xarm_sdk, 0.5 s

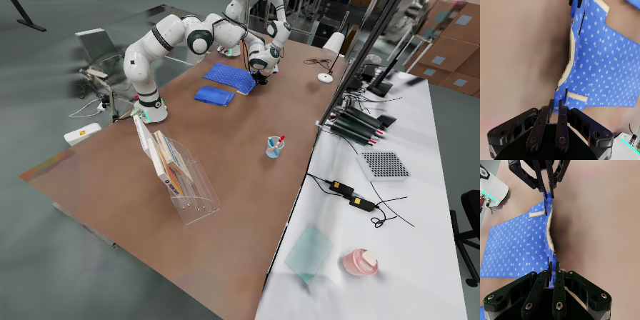R 437 104 69, -32 36 -88, 94 3 -33, 12. L 408 320 71, -29 -4 -96, -91 -30 29, 12. Camera 857 -1154 869, -20 55 -81, 89 45 9
right.set_servo_cartesian([436.5, 104.0, 68.8, -159.1, -20.4, 84.4])
right.set_gripper_position(118)
left.set_servo_cartesian([408.1, 320.0, 71.1, 163.2, 2.7, -72.4])
left.set_gripper_position(117)

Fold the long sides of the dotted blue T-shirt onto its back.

right.set_servo_cartesian([453.8, 109.6, 60.8, -158.1, -20.0, 83.8])
right.set_gripper_position(303)
left.set_servo_cartesian([421.1, 315.2, 59.7, 163.0, 3.4, -71.9])
left.set_gripper_position(302)
